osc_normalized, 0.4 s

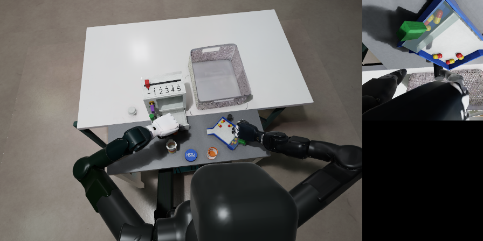R 415 -242 92, 53 -7 -84, 11 99 -1, 54, tips -15 72 175, -17 143 184, -23 96 122, -42 99 120, -60 102 115. L 385 76 191, 6 -22 -97, 54 -81 22, 18, tips -4 100 168, -6 141 178, 4 105 117, 24 109 118, 42 111 116. Camera 63 58 1043, 40 -1 -91, -8 -100 -2

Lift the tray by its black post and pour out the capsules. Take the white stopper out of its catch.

[0.236, 0.117, -0.107, -0.007, -0.114, 0.103, -0.06, 0.000, 0.000, 0.000, 0.000, 0.000, 0.000, 0.000, 0.000, 0.000, 0.000, 0.000, 0.000, 0.000, 0.000, 0.000, -0.049, 0.273, -0.026, 0.210, -0.316, -0.056, 1.00, 0.000, 0.000, 0.000, 0.000, 0.000, 0.000, 0.000, 0.000, 0.000, 0.000, 0.000, 0.000, 0.000, 0.000, 0.000]
